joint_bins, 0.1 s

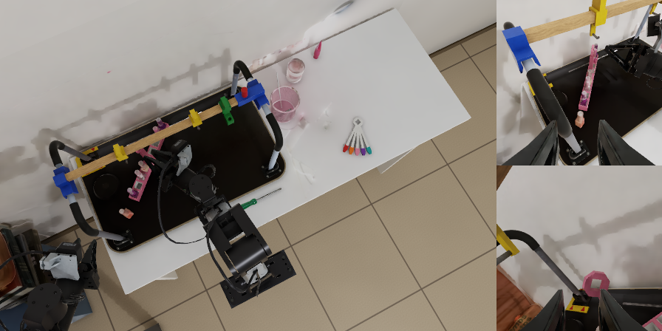R joints 7 99 27 76 -23 32, 411 -137 178, 87 49 6, 45 -74 -50, 29. L joints -40 51 57 -34 -8 -4, 245 71 297, 76 -46 -46, -52 -85 0, 33. Camera 15 -224 1249, 23 -12 -97, -45 -89 0

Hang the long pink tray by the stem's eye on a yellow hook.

124 132 131 124 119 113 73 128 128 128 128 128 128 89
